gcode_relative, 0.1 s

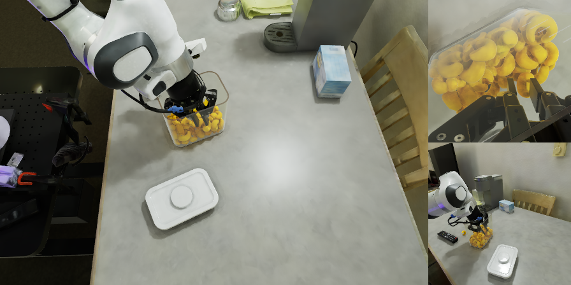R 572 -7 63, 30 -17 -94, 95 -7 31, 22. Camera 578 -391 691, 3 45 -89, 100 -7 0

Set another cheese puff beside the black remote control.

G91 G1 X-0.7 Y0.3 Z0.3 A0.0 B0.0 C0.0 S21.3
